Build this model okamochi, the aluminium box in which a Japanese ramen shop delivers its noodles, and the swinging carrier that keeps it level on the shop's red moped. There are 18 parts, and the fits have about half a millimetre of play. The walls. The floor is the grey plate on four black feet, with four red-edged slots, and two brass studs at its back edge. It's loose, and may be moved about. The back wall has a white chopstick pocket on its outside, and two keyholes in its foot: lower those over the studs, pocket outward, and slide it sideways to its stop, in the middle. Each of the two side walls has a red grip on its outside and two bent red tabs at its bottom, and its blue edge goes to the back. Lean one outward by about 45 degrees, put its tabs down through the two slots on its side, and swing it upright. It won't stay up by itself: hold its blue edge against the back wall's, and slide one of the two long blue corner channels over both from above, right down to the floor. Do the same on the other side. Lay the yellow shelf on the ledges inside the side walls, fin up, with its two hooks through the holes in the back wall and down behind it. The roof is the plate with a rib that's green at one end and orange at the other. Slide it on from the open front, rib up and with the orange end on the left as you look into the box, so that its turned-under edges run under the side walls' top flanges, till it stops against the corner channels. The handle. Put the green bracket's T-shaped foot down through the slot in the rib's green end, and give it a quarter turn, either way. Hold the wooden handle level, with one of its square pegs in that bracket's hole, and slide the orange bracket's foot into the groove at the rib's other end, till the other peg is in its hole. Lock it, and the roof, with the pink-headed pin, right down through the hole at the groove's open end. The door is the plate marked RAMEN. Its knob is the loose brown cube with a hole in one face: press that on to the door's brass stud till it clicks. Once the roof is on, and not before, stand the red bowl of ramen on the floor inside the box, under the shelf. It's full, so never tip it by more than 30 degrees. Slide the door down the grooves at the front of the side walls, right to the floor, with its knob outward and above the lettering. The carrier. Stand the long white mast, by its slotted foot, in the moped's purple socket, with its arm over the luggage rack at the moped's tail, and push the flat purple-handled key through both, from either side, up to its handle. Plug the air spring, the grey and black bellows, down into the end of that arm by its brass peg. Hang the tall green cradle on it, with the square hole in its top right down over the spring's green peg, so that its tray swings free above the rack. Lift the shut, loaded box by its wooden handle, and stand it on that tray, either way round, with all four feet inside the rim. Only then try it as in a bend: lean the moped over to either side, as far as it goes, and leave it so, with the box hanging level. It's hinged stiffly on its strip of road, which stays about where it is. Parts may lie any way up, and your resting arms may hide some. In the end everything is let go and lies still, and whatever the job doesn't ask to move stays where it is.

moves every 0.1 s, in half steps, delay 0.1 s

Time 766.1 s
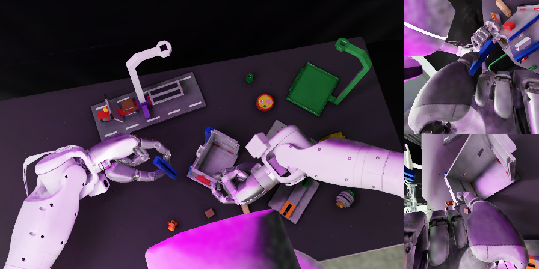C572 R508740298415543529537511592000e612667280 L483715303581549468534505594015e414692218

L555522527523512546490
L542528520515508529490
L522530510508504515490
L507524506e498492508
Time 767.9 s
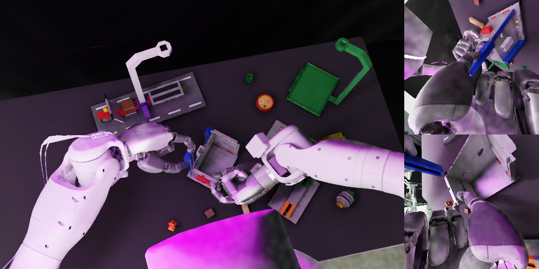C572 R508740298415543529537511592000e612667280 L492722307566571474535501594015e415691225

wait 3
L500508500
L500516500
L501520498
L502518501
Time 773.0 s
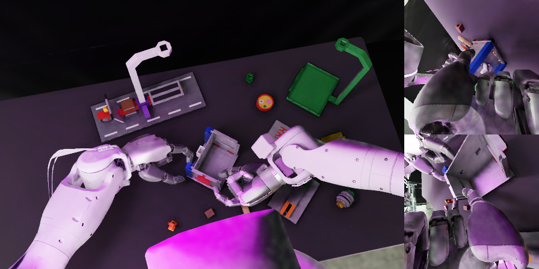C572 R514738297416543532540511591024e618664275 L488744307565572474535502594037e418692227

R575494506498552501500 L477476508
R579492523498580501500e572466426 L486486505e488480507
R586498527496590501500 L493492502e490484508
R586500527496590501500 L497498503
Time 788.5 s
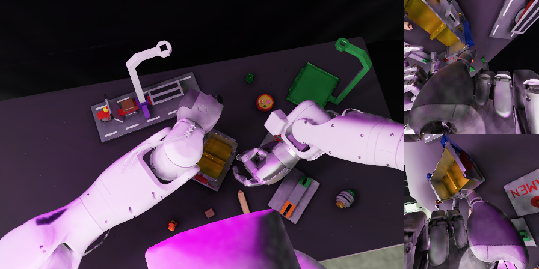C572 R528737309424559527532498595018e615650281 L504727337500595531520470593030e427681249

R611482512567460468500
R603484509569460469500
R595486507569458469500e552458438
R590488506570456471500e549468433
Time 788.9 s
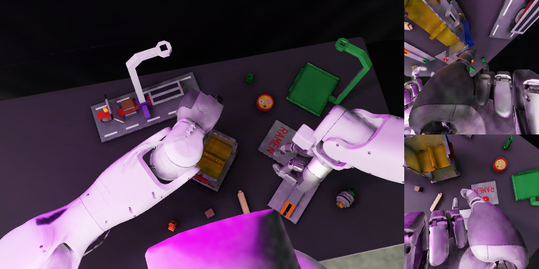C572 R551734311429561535495446584018e628643268 L504727337500595531520470593030e427681249

R582490504569454475500
R576492502568454477500
R569492498568452477506
R565494497568450477506
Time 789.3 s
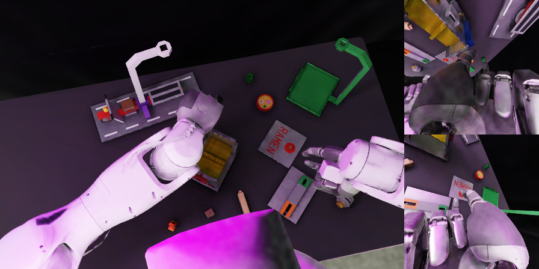C572 R567733312426555539460418541020e638643250 L504727337500595531520470593030e427681249

R564496495573442476506e534564354
R565500491580434474500e519546360
R564504486583428471506e511522385
R559508481578426472505e503502420
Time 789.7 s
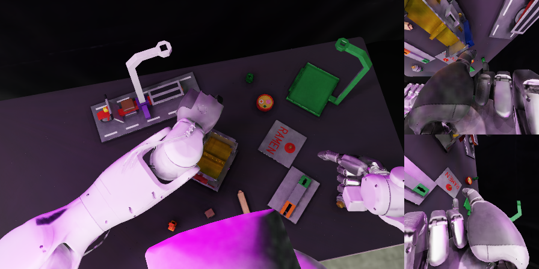C572 R578732312420549534443420480027e643650231 L504727337500595531520470593030e427681249

R543512479567428475506e501490467
R528512483556436478505
R514510485551434479506
R508512486550432476505
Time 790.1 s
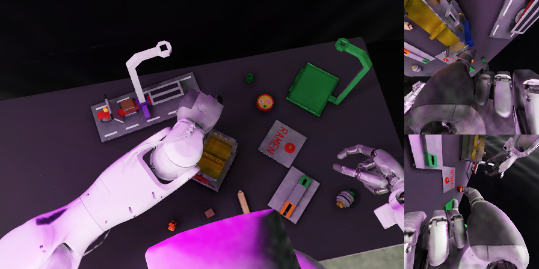C572 R585733309416552513459453422034e643649227 L504727337500595531520470593030e427681249

R500514484548432476506
R495516482547430473505
R486518482543428470500
R478520482539430469500
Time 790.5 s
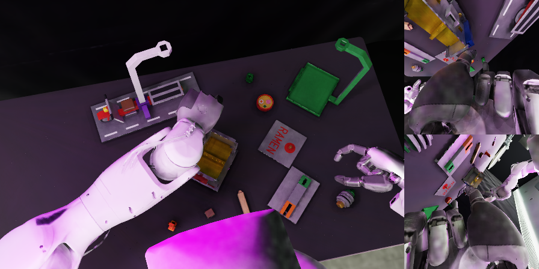C572 R583737305427568492502490400039e642648238 L504727337500595531520470593030e427681249

R470522479536430466500
R465522478535428462500
R456522480534430459500
R450524478532434459500
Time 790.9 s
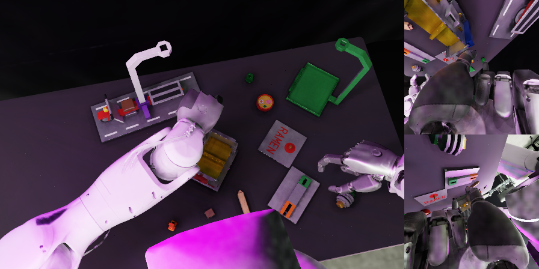C572 R576742299458589481553507416039e639646250 L504727337500595531520470593030e427681249

R449522480525446463500
R451520482519458468500
R462514486512472478500
R472508490508482488500
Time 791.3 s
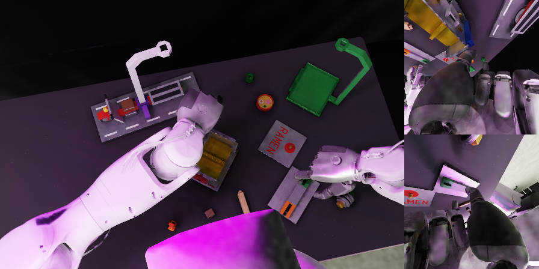C572 R565747295487598486580502439039e635643258 L504727337500595531520470593030e427681249

R486504496504492493500
Re503506497
Re504508493
hold
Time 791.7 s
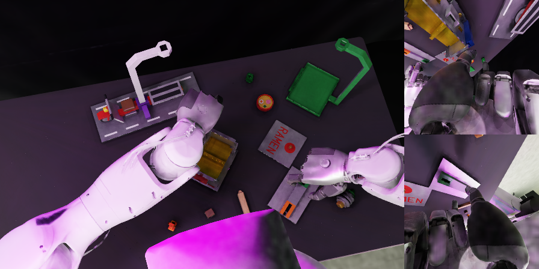C572 R564747295489598487581501441039e634643260 L504727337500595531520470593030e427681249

hold
hold
hold
hold
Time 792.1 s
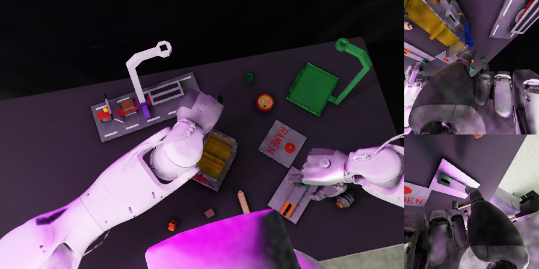C572 R564747295489599487581501441039e634644261 L504727337500595531520470593030e427681249

R499512498
R495524495
R493536494
R493544494
R495536495
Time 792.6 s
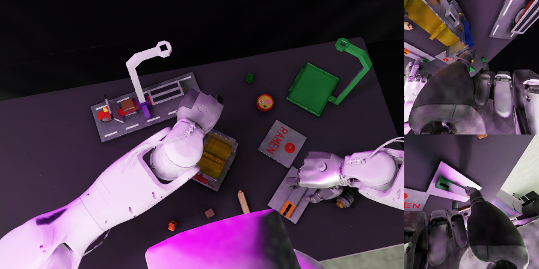C572 R563754294489599487581501441039e631645265 L504727337500595531520470593030e427681249

R497524497
R497510497499500502490
R495502496499500502490
R497502497500500500484
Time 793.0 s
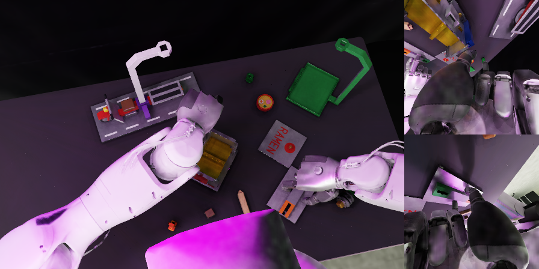C572 R563757293488598487581502442031e629647268 L504727337500595531520470593030e427681249

R497502497502500501490
R498502499500500500488
R500502500500500500488
R500500500500500500488
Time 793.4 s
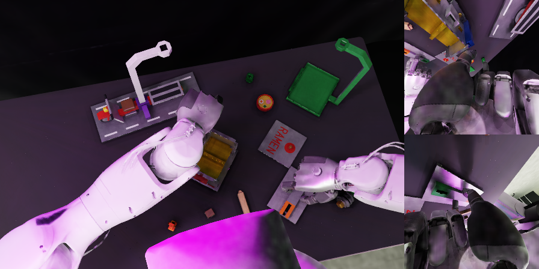C572 R562757293488598487581502442024e629647268 L504727337500595531520470593030e427681249

R502500499
hold
hold
hold
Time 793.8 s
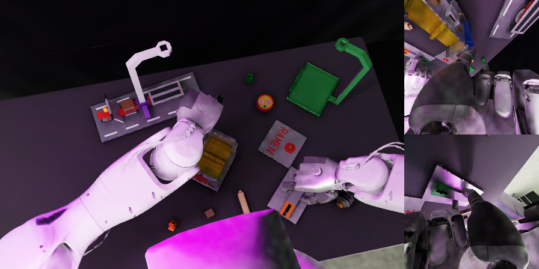C572 R562757293488598487581502442024e630646267 L504727337500595531520470593030e428681250

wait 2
R500486500 L490506514492498500500
R500472500 L482512526484498500500
R479450509 L467538539459494491500
R461434514500498500490 L452566547436490483500
R440428523502494501490 L465572522438490475500
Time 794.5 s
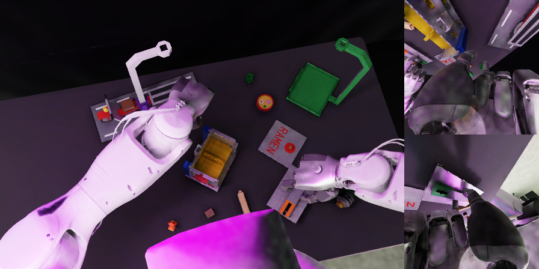C572 R558748294489598486582501442024e630644266 L496736345505600501514498599030e433679255

R427432526501494502490 L489572493446492469500
R418436527499492502490 L498556485463494475500
R415442529500492500490 L506532487478496484500
R412450528502492501490 L504514493489500493500
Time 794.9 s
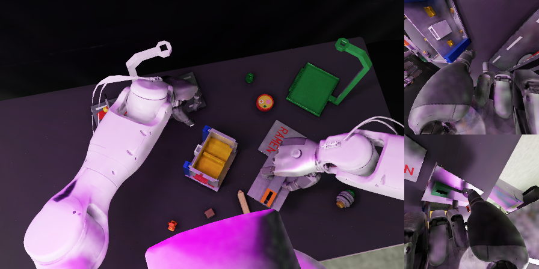C572 R542734299490598486585501447024e625640272 L494747343523593473511525596030e442679259

R412458528502492501490 L503504497
R427480524499494502490
R445500518499496502490
R466512511
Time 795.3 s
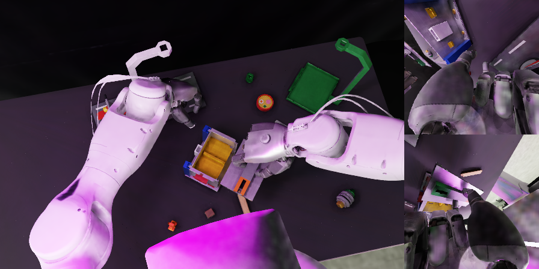C572 R527730304490598486587502450024e616638281 L495748343524593472512526596030e444679260

R479516509
R489508503
R494500500
hold
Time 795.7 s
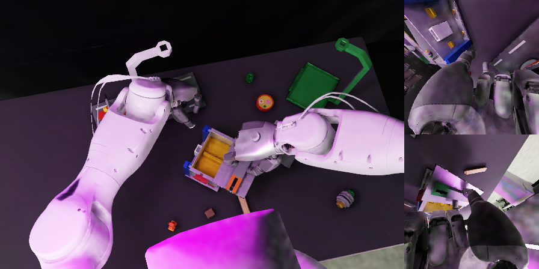C572 R525732305490598486587502451024e612639284 L495748343524593472512526596030e444679260

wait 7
R500498500502498501490
R495502503
R492506506
R488504505
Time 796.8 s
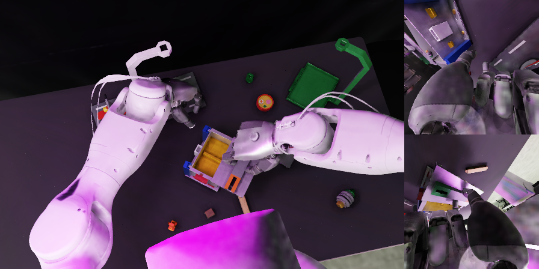C572 R524732306489599487587503451024e611639284 L495748343524593472512526596030e444679260

R488500505
R488500505
R488500505
R493500502
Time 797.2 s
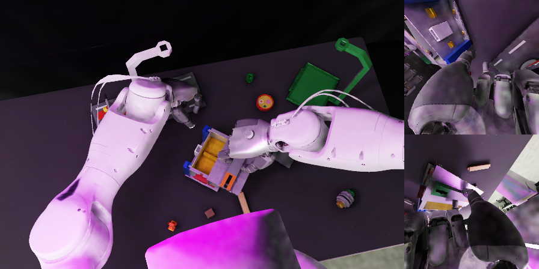C572 R521732307489599487587503451024e609639286 L495748343524593472512526596030e444679260

hold
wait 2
R495500503
R490500506
R476500512
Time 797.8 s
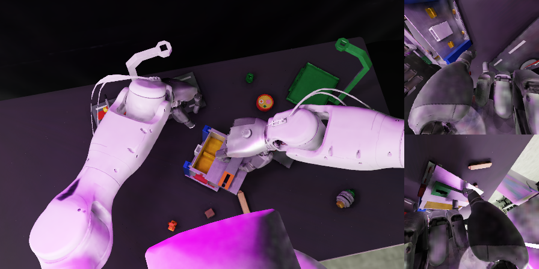C572 R520732308489599487587503451024e607639287 L495748343524593472512526596030e444679260

R464500517
R459500520
R459500520
R465500515
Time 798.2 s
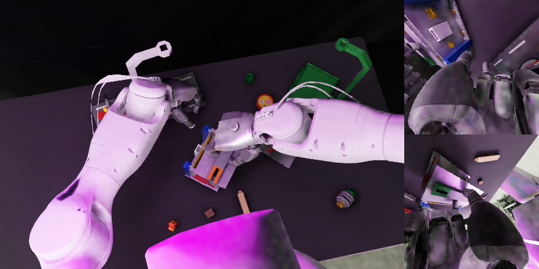C572 R511732312489599487587503451024e601640290 L495748343524593472512526596030e444679260

R472500513
R479500509
R486500506
R493500502
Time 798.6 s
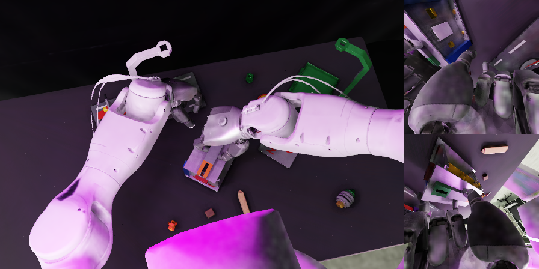C572 R507732315489599487587503451024e597641292 L495748343524593472512526596030e444679260

hold
hold
hold
R500500500500500500514
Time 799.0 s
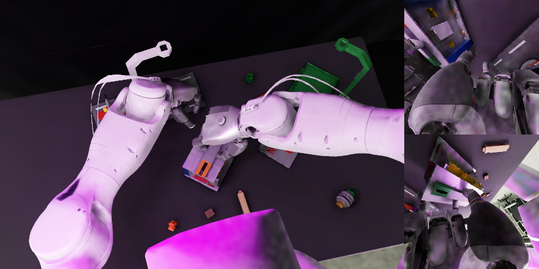C572 R507732315489599487587503451024e596641292 L495748343524593472512526596030e444679260

hold
hold
R500500500500500500492
R500500500500500500491
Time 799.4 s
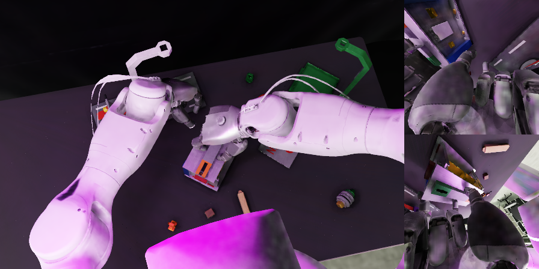C572 R507732315489599487587503451031e596641292 L495748343524593472512526596030e444679260

R500500500500500500495
hold
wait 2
R499500504500500500515
R498498508500500500515
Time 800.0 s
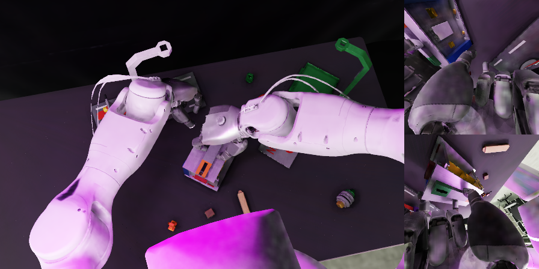C572 R506732315489599487587503451030e596641292 L495748343524593472512526596030e444679260

R499498504500500500508
hold
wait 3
R503488503
R505474505
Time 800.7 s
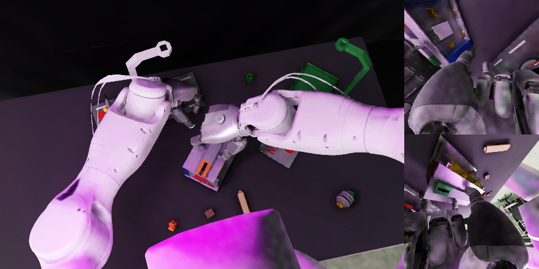C572 R507731316489599487587503451037e597641292 L495748343524593472512526596030e444679260

R511458520499510502500
R518448532499522504500
R536472566498554508500
R551498595496582514500
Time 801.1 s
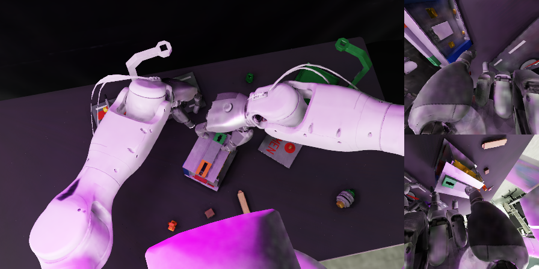C572 R511723324483598489574505433037e602639289 L495748343524593472512526596030e444679260

R557518603498590516494
R557528603498590514494
R557540603496590514491
R555548602496590515493
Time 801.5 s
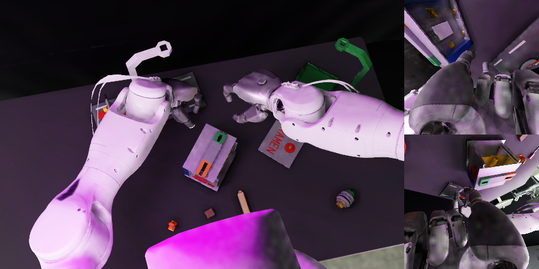C572 R523729347469595504514509401030e607646287 L495748343524593472512526596030e444679260

R553560595496586514494
R551566593499584512500
R540560575499568512500
R529554560497554510500e439534519
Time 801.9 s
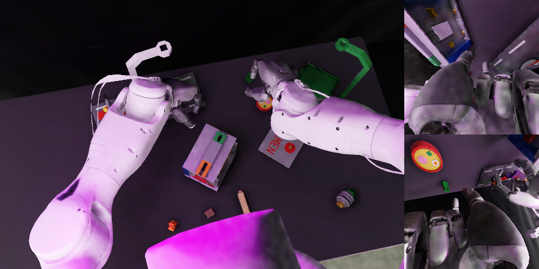C572 R534741367468592522454505411023e600656290 L495748343524593472512526596030e444679260

R518538540498536506500e446514516
R506522522501520502500
R503510511499508502500
hold
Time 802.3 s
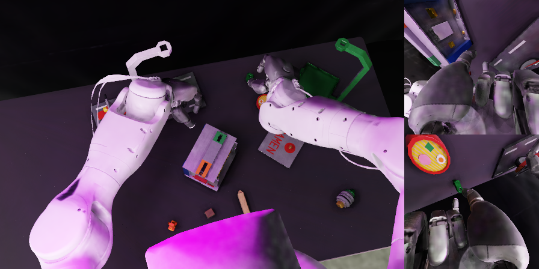C572 R537747373470591527438503421023e592660292 L495748343524593472512526596030e444679260

hold
hold
hold
R497510503
R494520509501496498500
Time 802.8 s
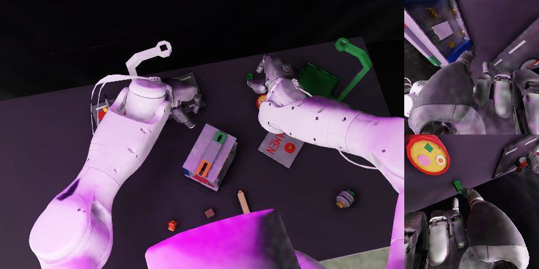C572 R537748374470591527438503422023e590661292 L495748343524593472512526596030e444679260

R487534509
R487542511e455520504
R486534506e459512505
R488518507
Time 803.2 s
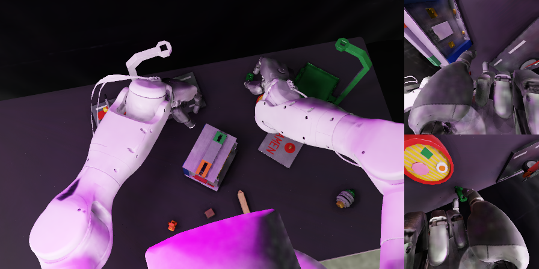C572 R535755376470592527440503420023e585665292 L495748343524593472512526596030e444679260

R493510504500500500488
R493504502500500500488
R495502503500500500485
R495502503500498500490e484492504
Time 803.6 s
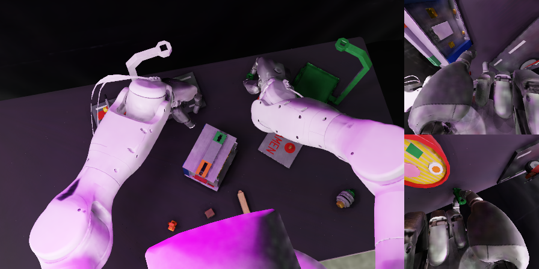C572 R534756377470592527439504421003e582666293 L495748343524593472512526596030e444679260

Re486490505
hold
hold
hold
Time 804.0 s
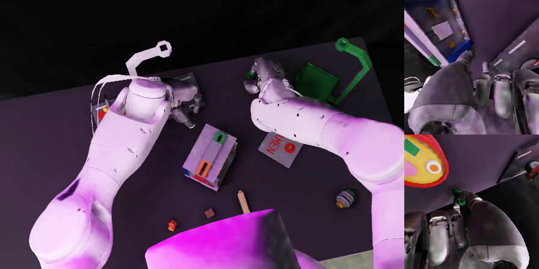C572 R533756377470592527440504420003e581663293 L495748343524593472512526596030e443680259

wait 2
R500486500 L503484505505490504500
R500472500 L508468508512482508500
R496448484500484500499 L511446513519472513500
R487432463502468501499 L514430518526462518500
R483426448502454501499e552414500 L511446513522470512500
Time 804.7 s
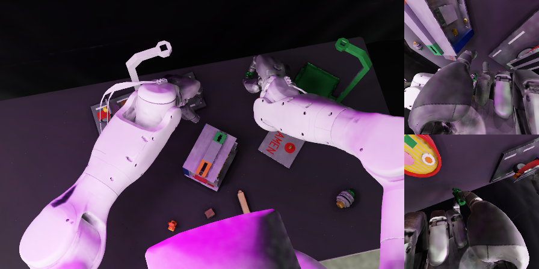C572 R531746373466591523450504413003e587655294 L497737346518598491490511599030e439682257

R475430433500440500499e548414492 L506468508512482508500
R472432426500436500499 L503486505505492504500
R471436424500434500499 L504496501
R470444421502430501499
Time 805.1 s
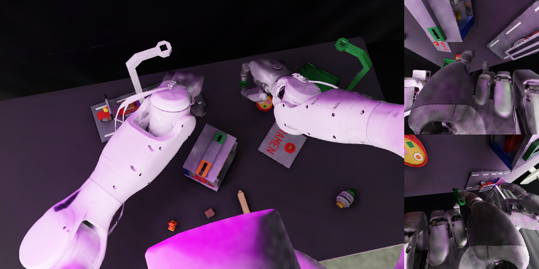C572 R524732357460591504497503400003e596640292 L498733347516599498482505598030e439683255

R468448419502428499499
R467458416501428498499
R465464416500426500499
R467474416500426500499
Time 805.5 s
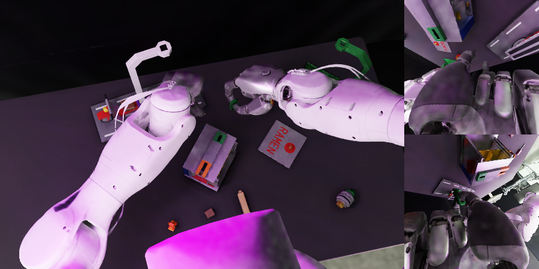C572 R516722336465591480556504417003e597633290 L498733347516599498482505598030e439684255

R466480418500428500499
R473500439501446498499 Le508514494
R482516460501464498499 Le508516494
R491524479500482500499e494526507
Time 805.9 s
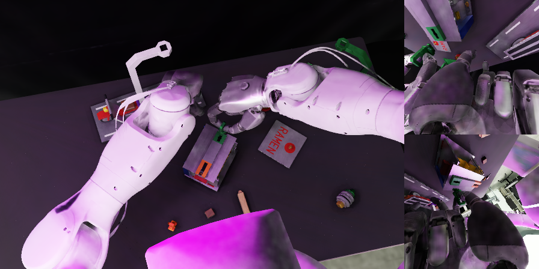C572 R511722324474592469581503441003e594633292 L498733347516599498482505598030e440685255

R497526495e503528503
R502516501
hold
hold
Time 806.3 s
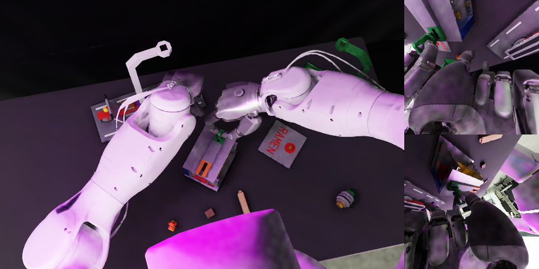C572 R511726323474591469582503443003e593636293 L498733347516599498482505598030e440685255

hold
hold
hold
R498500499501498504499
R498500499502494509499
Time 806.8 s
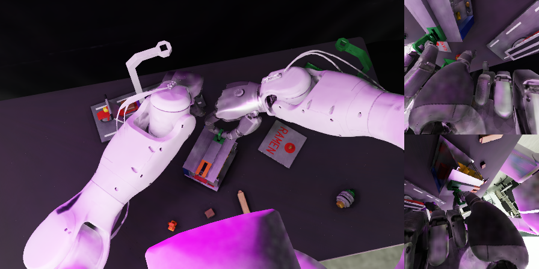C572 R510725323473591469582505443003e593636293 L498733347516599498482505598030e440685255

R500500500501496504499
hold
hold
hold
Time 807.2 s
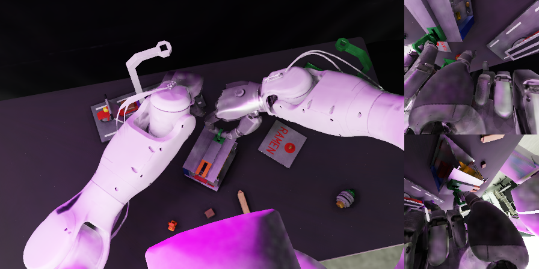C572 R511725323472591469583507445003e593637293 L498733347516599498482505598030e440685255

hold
R501500498
R501502498499498502499
R500506500
R500510500
R500514500e508520500
R501516498e509522498
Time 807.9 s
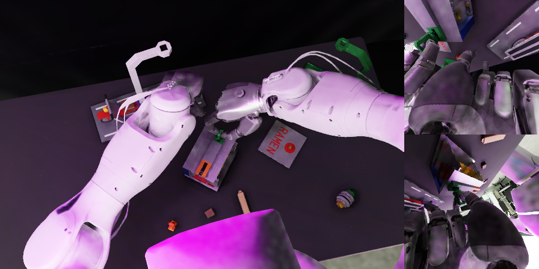C572 R510727323472591469584507446003e593639293 L498733347516599498482505598030e440685255

R502516501
R500512500
R500506500
hold
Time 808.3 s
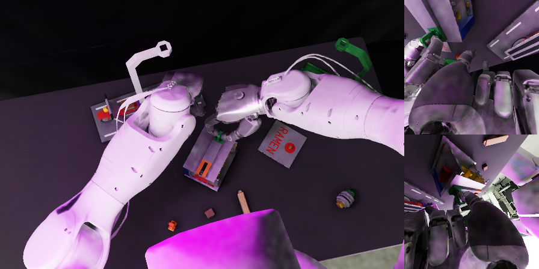C572 R511729323471591469583507445003e594641293 L498733347516599498482505598030e440685255

hold
hold
R501504498500510500499
R500504500502520499499
R500504500501534498499
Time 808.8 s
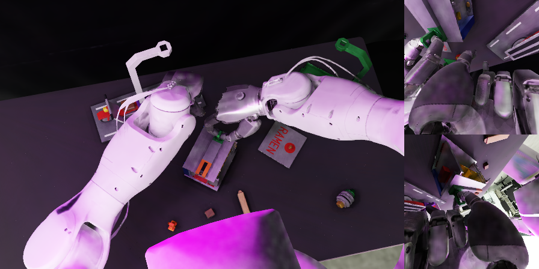C572 R510729324469591472579508440003e596641292 L498733347516599498482505598030e440685255

R502504501498544499499
R502504499495544505499
R502504499492544508499
R502504499489544511499
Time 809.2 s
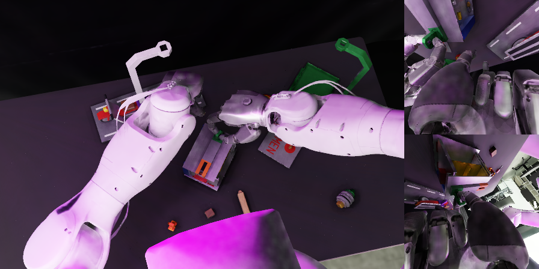C572 R510729324458589481555508417003e602641290 L498733347516599498482505598030e440685255

R502504499486542513499
R502504499487540517499
R504504499488540520499
R504504499490540520499
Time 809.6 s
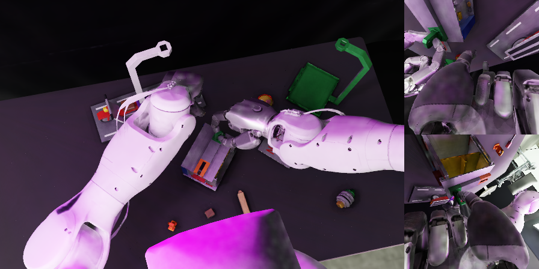C572 R510729324442581489526506404003e607645287 L498733347516599498482505598030e440685255

R504504499492540523499
R504504499494540523499
R504504501494538523499
R502504501495538526499e512554485
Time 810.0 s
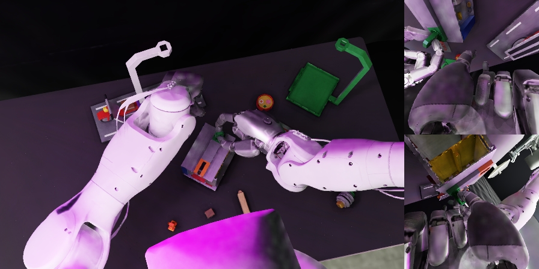C572 R510729325427569505496504400003e610654284 L498733347516599498482505598030e440685255

R502506499498538524499e509562482
R504506499500538523499
R504506499502538523499
R505506497502528517499e524610426
